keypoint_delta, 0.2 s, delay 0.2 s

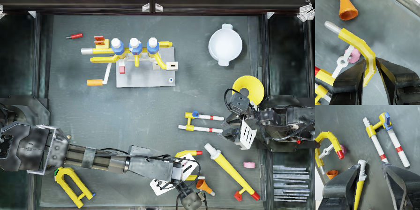R 226 746 -21, -59 79 -13, 44 46 77, 33. L 81 781 -166, 24 94 -25, -79 3 -61, 16. Camera 857, 2 100 8, 100 -2 0

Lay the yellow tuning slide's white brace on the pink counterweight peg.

R500500500498498496502502503 L499520499506502511481503492
